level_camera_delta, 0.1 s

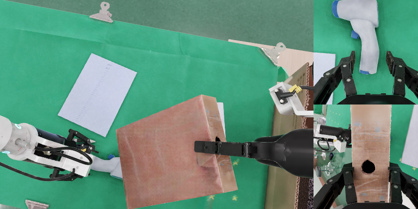R 95 606 108, -75 64 17, 66 74 13, 47. L -173 850 111, 39 92 -5, -34 10 -93, 55. Camera 895, 0 95 30, 100 0 0

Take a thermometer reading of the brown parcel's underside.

R500500500500500500454 L510522499500500500501
